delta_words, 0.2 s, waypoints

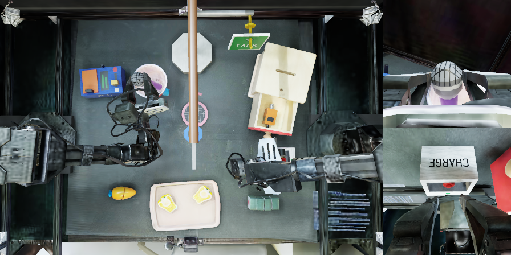R 275 780 -72, 58 81 4, -9 1 100, 27. L -152 733 169, -15 10 98, 95 -28 17, 37. Camera 861, 0 100 4, 100 0 0

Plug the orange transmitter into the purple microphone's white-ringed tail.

R left 7 up 51 away 1 tipnear 4 ccw 12 tipleft 6 open 1 L left 1 up 49 near 1 tipright 1 close 37
